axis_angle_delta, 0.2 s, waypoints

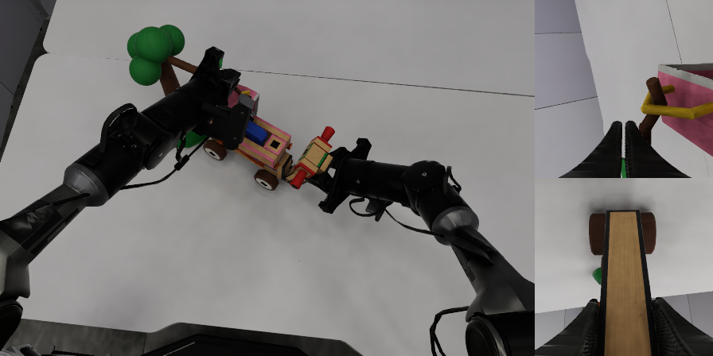R 404 -67 137, 29 69 -67, -92 40 2, 31. L 489 93 270, 80 -35 -49, -45 20 -87, 0. Camera 108 -23 870, 34 5 -94, 15 -99 0

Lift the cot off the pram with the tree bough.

right position: 0.0 0.0 0.0; rotation: -0.72 -0.28 0.64 0.5; gripper: 2.0
left position: 0.0 1.2 2.7; rotation: 0.34 0.12 0.93 1.1
